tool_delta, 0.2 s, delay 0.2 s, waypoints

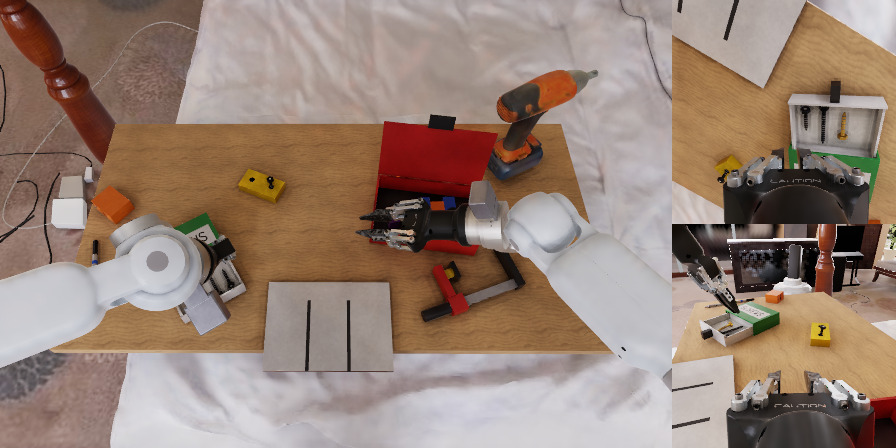R 44 767 440, -87 42 24, 27 0 96, 30. L -201 773 380, 1 88 48, -85 26 -45, 17. Camera 987, 0 87 50, 100 1 0

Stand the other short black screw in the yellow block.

R500500500500500500499 L511516504498506494499
